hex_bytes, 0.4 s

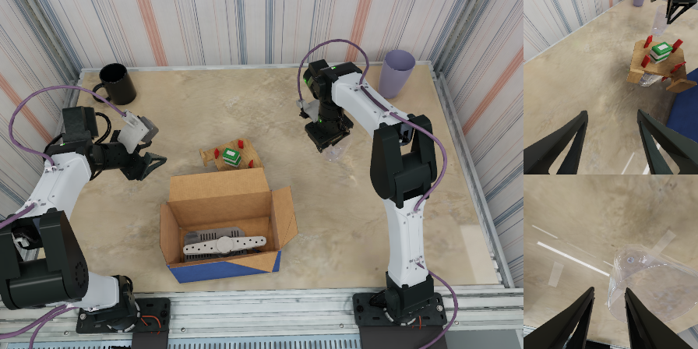R 161 855 573, 5 100 0, 85 -4 53, 37. L -258 780 506, 58 65 50, 66 0 -75, 60. Camera 936, -1 87 50, 100 1 0

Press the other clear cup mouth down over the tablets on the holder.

7EE7F381F80C8047EA94F800800800800800800563
